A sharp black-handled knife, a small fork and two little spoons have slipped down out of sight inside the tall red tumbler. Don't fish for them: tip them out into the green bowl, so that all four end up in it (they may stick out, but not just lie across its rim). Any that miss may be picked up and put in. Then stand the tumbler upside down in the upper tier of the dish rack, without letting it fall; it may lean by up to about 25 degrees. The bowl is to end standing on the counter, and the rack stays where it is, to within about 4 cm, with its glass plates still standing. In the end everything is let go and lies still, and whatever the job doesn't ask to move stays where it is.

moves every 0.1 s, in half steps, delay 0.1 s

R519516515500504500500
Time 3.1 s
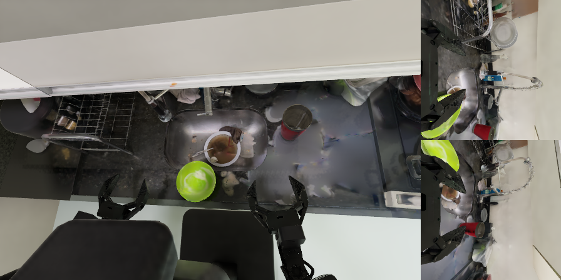C569 R514666278489526596599501512095e551609147 L404669283520529594598501479095e384613144

R537534532500506500500
R546542544502508498500
R548540548502508498500
R546540546502508500500
R546538548502508500500
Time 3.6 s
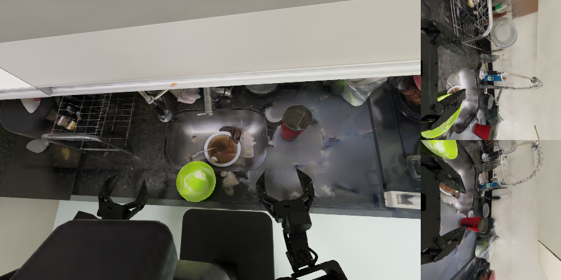C569 R523675286494526596600501506095e551618151 L404669283520529594598501479095e384613144

R546538548502508500500
R544538548502508500500
R540538550502508500500
R538538554502508500500
R534532553502506500500
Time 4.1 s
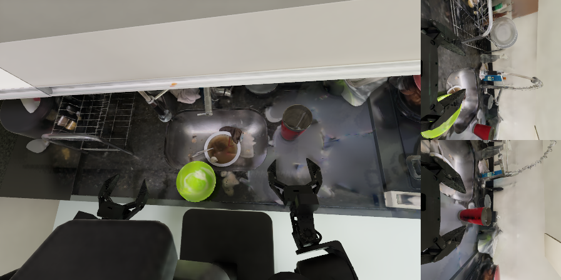C569 R534685297500525597600500500095e550630159 L404669283520529594598501479095e384613144

R524520537
R515514531502502500500
R513516529
R511514532500504500500
R509510526
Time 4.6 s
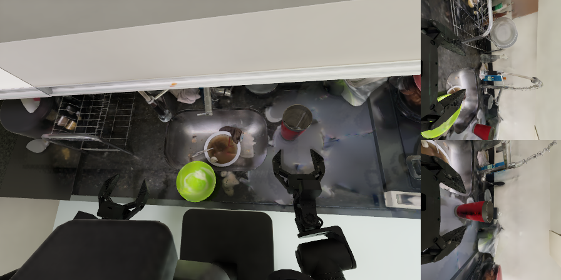C569 R539690306503524597600500497095e549637166 L404669283520529594598501479095e384613144

R507508522
R507510516
R505508514
R505508514
R505508514
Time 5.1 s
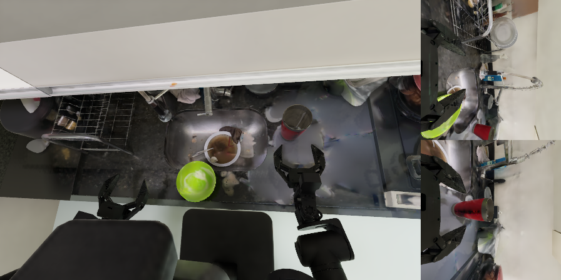C569 R541692310504524597600500496095e549640169 L404669283520529594598501479095e384613144

R505508514
R502504508
hold
hold
hold
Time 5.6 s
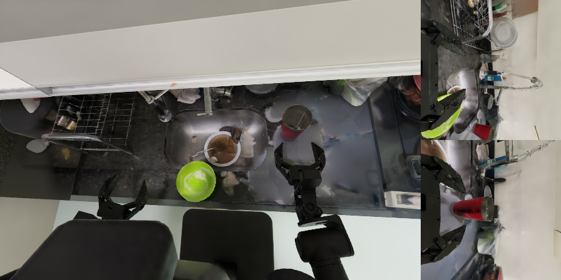C569 R541693312504524597600500496095e549642172 L404669283520529594598501479095e384613144

R497512528
R496520554
R496510546
R500502542
R502508542
R502508544
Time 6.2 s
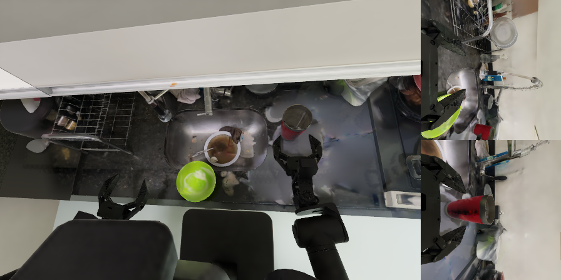C569 R541696321504525597600500496095e547647179 L404669283520529594598501479095e384613144

R499504532
R499504526
R501504522
R501504520
R501504518
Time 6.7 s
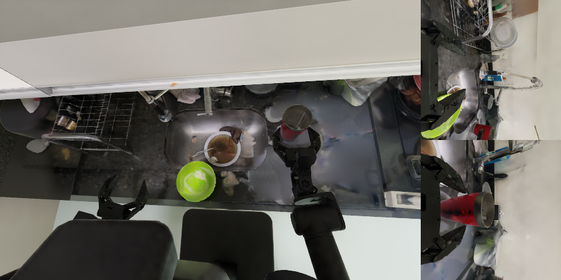C569 R541698328504524597600500496095e547650185 L404669283520529594598501479095e384613144

R501504516
R501504516
R501504516
R498504510
R498502504500502500469
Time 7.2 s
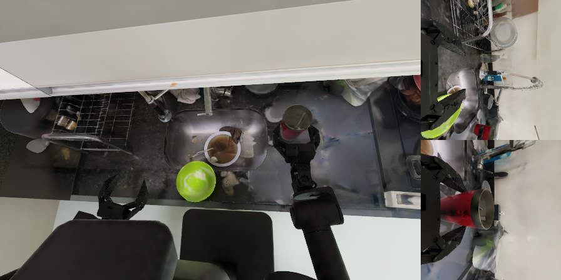C569 R542699332504524597600500496095e546651188 L404669283520529594598501479095e384613144

R498502500500502500469
R500500500500500500473
R500498502500500498483
R500498502500500498483
R502498500500500500483
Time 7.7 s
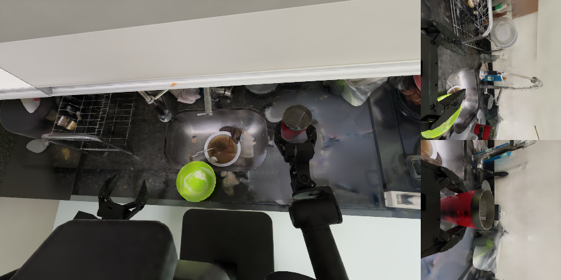C569 R541699333505525597600500495082e546652189 L404669283520529594598501479095e384613144

R502498500
hold
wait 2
R490480494502498500490
R480460491502496500490
R463448484502490500490 Le452492510
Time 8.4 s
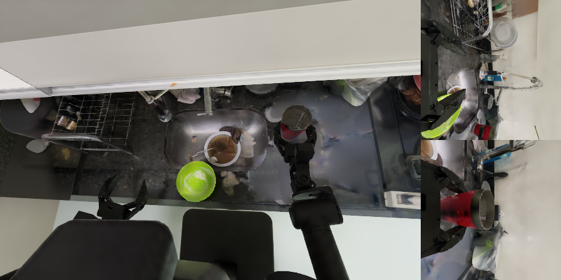C569 R540697332504525597600500496082e546651188 L404669283520529594598501479095e383612144

R451448480500486500490 Le437490515
R445452476500484500490 L508502498
R441458475502482500490
R437466475502480500490 Le447490516
R435472473500480500490 Le437488521
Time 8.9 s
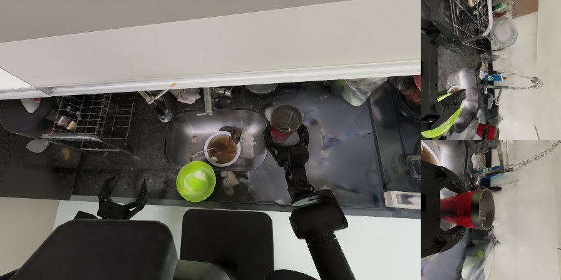C569 R528686327491524597600500509082e551646183 L404669283520529594598501479095e377612146

R431474473500478500490 L504502498
R429476473500478500490
R431480475500478500490
R429480475500478500490 L502500500e465496516
R429482475500478498490 L508502502502502500500e467500515
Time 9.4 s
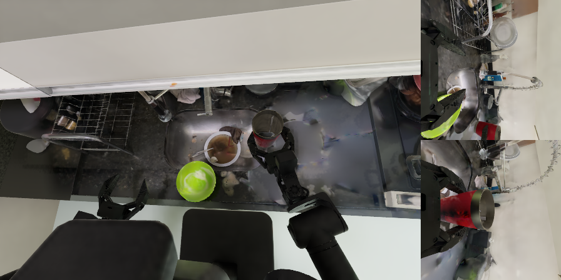C569 R511680320474525593596500527082e556642181 L404669283520529594598501479095e371611148

R427482475502476500490 L512504499502506498500
R427484475502476500490 L516506503504508498500
R427484477502478500490 L520506505506508498500
R427480477502478500490 L524508505506510498500
R427482479502476500490 L528508505506512498500
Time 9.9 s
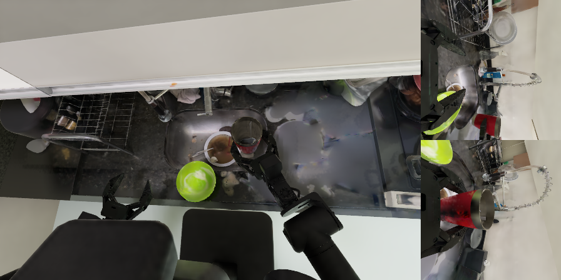C569 R493678314456525586589500545082e559640182 L408670283526526593596500473095e367613151

R427484479502476500490 L530508507508512498500
R427484481502476500490 L532510507508512496500
R425482481502476502490 L534512506508514496500
R425482483502476502490 L534510506510514498500
R425482483502478500490 L534510506510514498500
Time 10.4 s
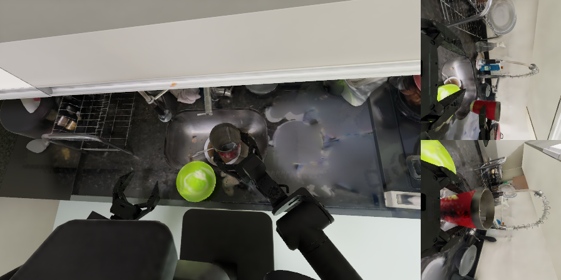C569 R475675308439525575578500563082e560642187 L416673284537519591593499463095e365619155

R425482485502478500490 L534512506508514496500
R423480487502476502490 L532510509508512496500
R425480489502476502490 L530510509508512498500
R426482491502476502490 L526508507508512498500
R424484491502476502490 L522508507508510498500
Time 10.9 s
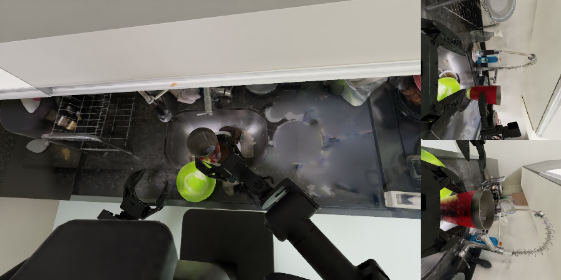C569 R457673303425525561563500578082e558646196 L425676285548512587588499452095e365627160

R424482493502476502490 L522508505506508498500
R428482493502478502490 L516506505504506498500
R436482495502480502490 L508502504504504500500
R444486496502484502490 L502500504
R454488498502488502490 L502500502502502500500
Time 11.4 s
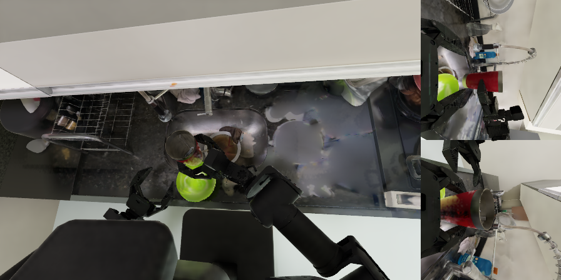C569 R440671300414525545547500588082e553650206 L430677285553508584585500447095e365632163

R464490498502490502490 L502500502
R472490499502490500490
R476492499500492500490
R478490501 L496500502
R480492499500494502490 L496500502
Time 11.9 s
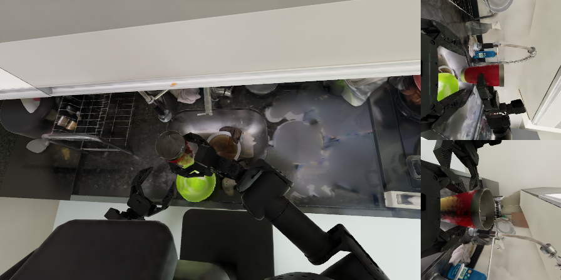C569 R433670299411525538540500592082e550652212 L430677285554507584584500446095e365632163

R482494499502494502490
R482494501502494502490
R482492497
R488492501
R492494500
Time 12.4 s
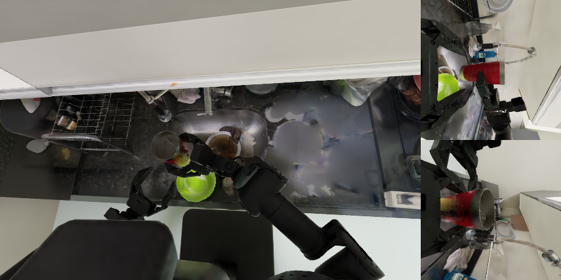C569 R429670299409525535536500593082e548653214 L430677285554507584584500446095e364632164

R496496502
R496496500
R496496500
R496494500
R498496502
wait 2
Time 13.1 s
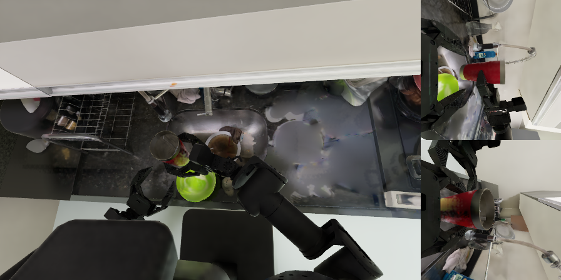C569 R429669299409524535536500593082e548653214 L430677285554507584584500446095e364633164

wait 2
L519500525
L534502549
L528494539
L524494535
L526500537
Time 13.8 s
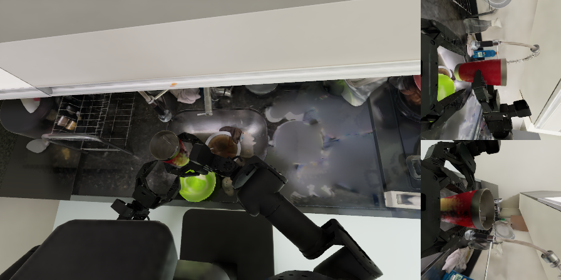C569 R429669299409524535536500593082e548653214 L434678292554507584584500446095e366638168

L526498539
L515498523
L513500517
L513502517
L513500519
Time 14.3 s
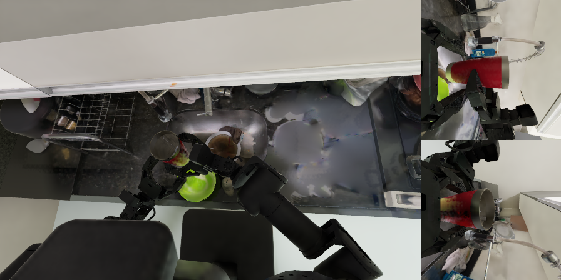C569 R429669299409524535536500593082e548653214 L439678299554507584584500446095e369643172

L511500516
L511500514
L511502514
L511502514
L509500512
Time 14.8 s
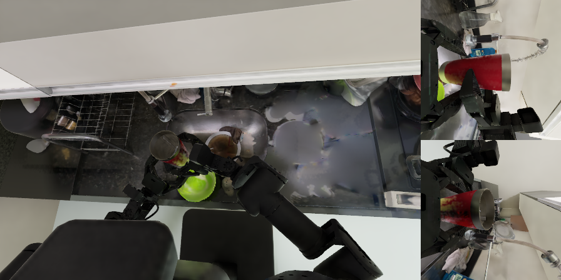C569 R429669299409524535536500593082e548653214 L441678302554507584584500446095e371646174

L504500506500500500460
L502500502500500500460
L502500500500500500463
L502500500500500500477
L502500500500500500480
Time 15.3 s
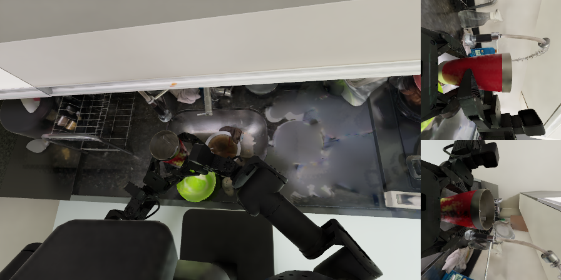C569 R429669299409524535536500593082e548653214 L442678304554507584584500446075e371647175

L502500500500500500480
L502500500500500500480
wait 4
R500500498500500500514
R500500498500500500513
R500500498500500500511
R500506498498500498506 L498494502
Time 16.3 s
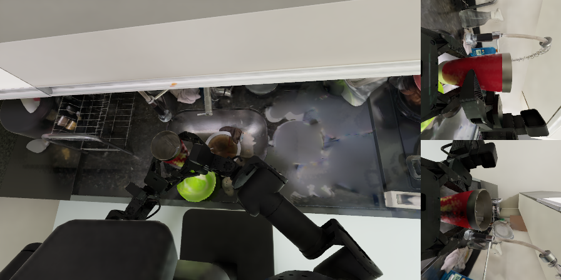C569 R429668299409523535536499593090e548653214 L442679303554508584584500446076e372647175

R500506498 L498494502
L498496502
L498496502
hold
R524494491
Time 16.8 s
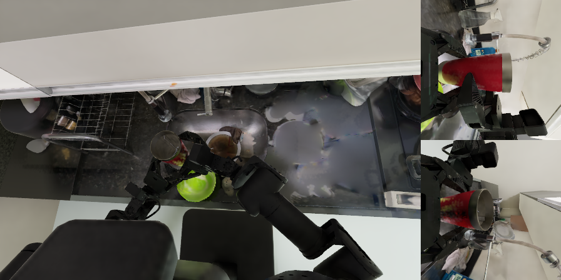C569 R429669299409524535536500593094e548653214 L442679303554507584584500446076e372647175

R547488482
R567488479 L492502500502500506490
R569490475 L482504501507500512490
R573502481498496494500 L468508499513498521490
R575514485497492488500 L458514500517496529490
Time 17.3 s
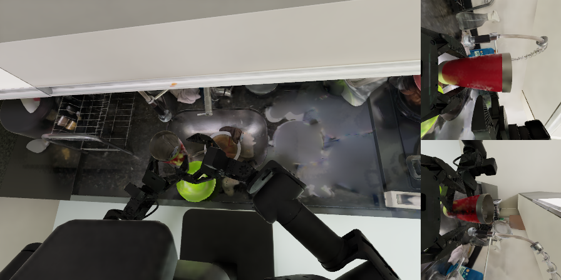C569 R441665294409524534535500594094e557647209 L440678304553507584584508446076e370646176

R580518494497492486500 L454518498517496531490
R578516495497492486500 L454516498517496531490
R580518494497492486500 L456516500517496533490
R580520494497492486500 L458516500517496533490
R580520494497492486500 L458516500517496533490
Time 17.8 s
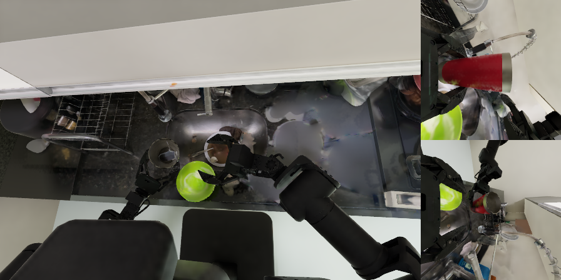C569 R459668292409533526527499596094e569636207 L430681304548506587579540453076e366644175

R580520494497492486500 L460516498517496531490
R580520494497492486500 L462516500517496531490
R580520494497492486500 L464516500517496533490
R580518494497492486500 L466514500517498533490
R574516495495492486500 L468514499515498529490
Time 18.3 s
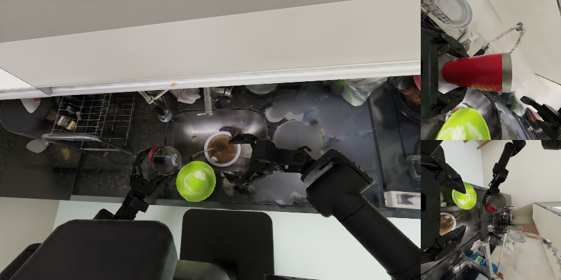C569 R477671290412543518519499598094e578625206 L421683304545504589564568465076e364642176

R550512496498496490500 L478510499509498520490
R540510498500496492500 L484510499507498516490
R540510494498496494500 L486508499509498516490
R540510498498496494500 L484508499507498516490
R532510497498498494500 L486508501505498514490
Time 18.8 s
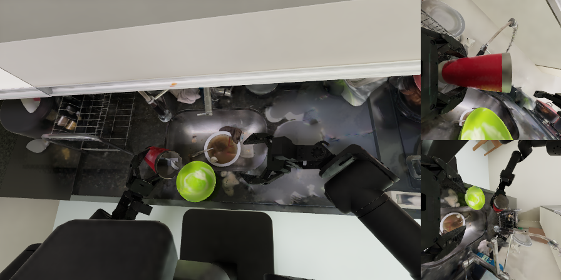C569 R488673289414549513514499599094e581618206 L417685304543504590552581472076e363642176

R526508499 L488504501504498510490
R520504497500498496500 L490504500507498512490
R520506497 L488506499509498516490
R518504499500498496500 L486508499509498518490
R520506499 L486510499509498516490
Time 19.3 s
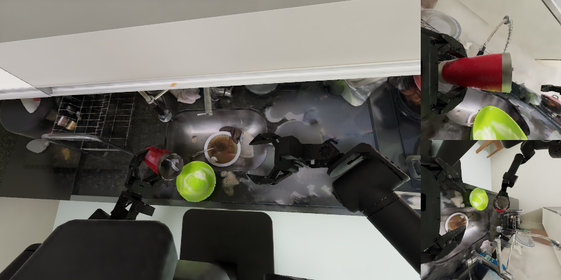C569 R493674288415552511512499599094e583615206 L415686305542503591542588478076e362641176

R512504499 L486510501509498518490
R506504500 L488510501509498520490
L492504502507498512490
L496502500
hold
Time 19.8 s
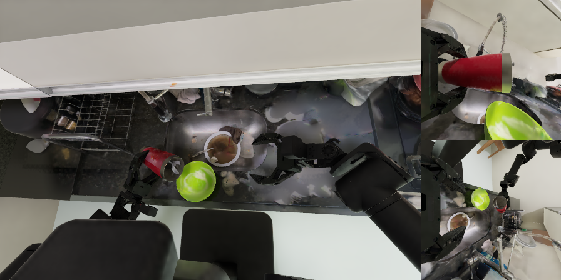C569 R495675288416552511512499599094e583614206 L413687304541502591530594484076e362641176

hold
hold
hold
hold
hold
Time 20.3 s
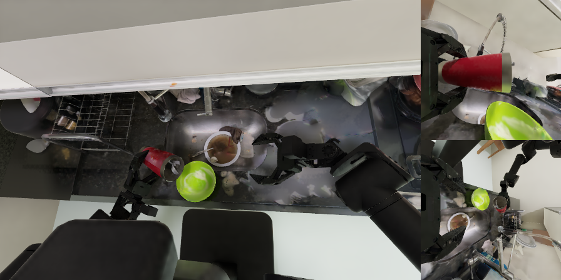C569 R495675288416553511512499599094e583614206 L413687304541502591530594484076e363642176

hold
L506502498507500512490
L514506495511500524490
L524508493515500529490
L526508491519500533490
L528502489519500533490
L526498489517500533490
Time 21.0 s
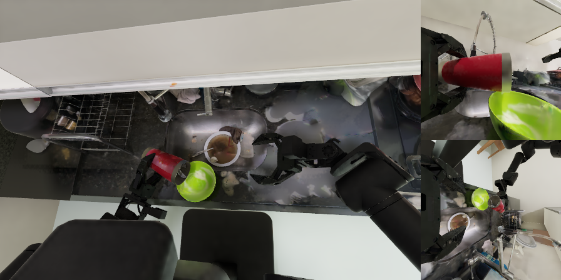C569 R495675288416553511512499599094e583614206 L417690303541501591506600497076e366643174

L525488487517500533490
L525482485519498533490
L527482485519498533490
L531484485517500533490
L531486485518500535490
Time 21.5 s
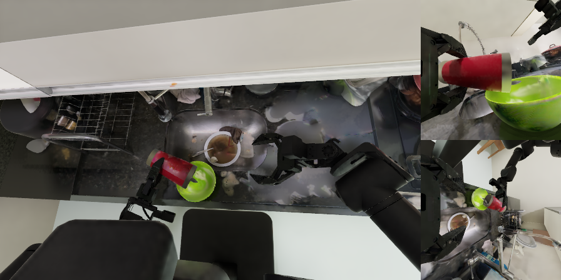C569 R495675288416553511512499599094e583614206 L424687299541498591474595514076e371643171

L531488483517500533490
L529490483517498533490
L527492483517498533490
L521480487517498533490e498496498
L516470489518498535490e484492499
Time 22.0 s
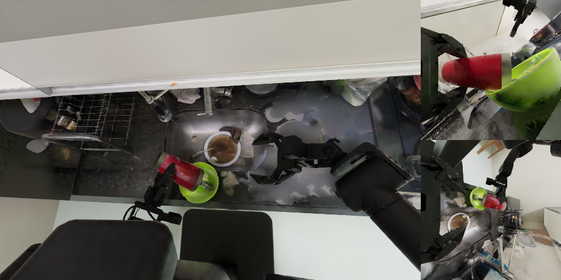C569 R495675288416553511512499599094e583614206 L432683295542496591445579529076e375643168

L506446496517500531490
L498432500513500525490
L484424507513500521490
L478426509511500518490
L474428511509500516490
